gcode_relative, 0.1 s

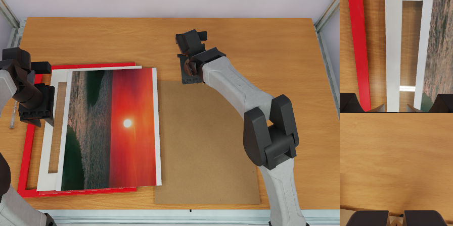R 494 -77 25, 51 6 -86, 13 -99 1, 0. L 320 364 64, 9 0 -100, 6 -100 1, 36. Camera 18 5 843, 40 -1 -92, 0 -100 2

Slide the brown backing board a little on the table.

T1 G91 G1 X0.1 Y-1.0 Z-2.2 A-0.1 B0.2 C0.0 S0.0
